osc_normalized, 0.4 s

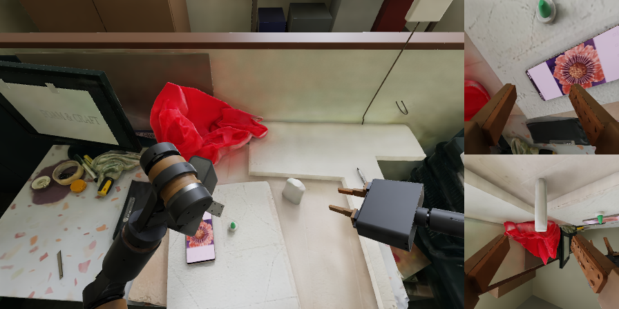R 516 -248 145, 50 69 -53, -81 59 0, 50. L 495 83 140, 18 -6 -98, -92 34 -19, 42. Base. Camera 271 -1 646, 61 3 -79, 1 -100 -3

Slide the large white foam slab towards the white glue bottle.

[-0.024, -0.129, -0.081, -0.103, 0.217, -0.281, -0.62, 0.000, 0.000, 0.000, 0.000, 0.000, 0.000, -0.17, 0.000, 0.000, 0.000]
